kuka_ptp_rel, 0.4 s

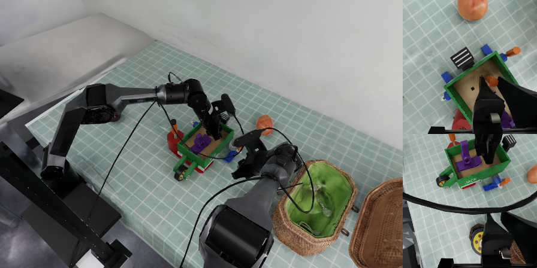R joints 4 94 -65 33 56 -82, 343 -178 138, 19 46 -87, 93 -37 1, 27. L joints -37 126 -111 1 58 0, 425 -19 101, 28 -20 -94, -60 -80 -1, 30. Camera -67 -331 826, 49 38 -79, 61 -79 -1

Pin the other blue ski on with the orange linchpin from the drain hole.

R: GRIP(27.6)
L: PTP_REL {A1 0.02, A2 0.08, A3 -0.18, A4 0.03, A5 0.02, A6 0.34}
L: GRIP(7.5)
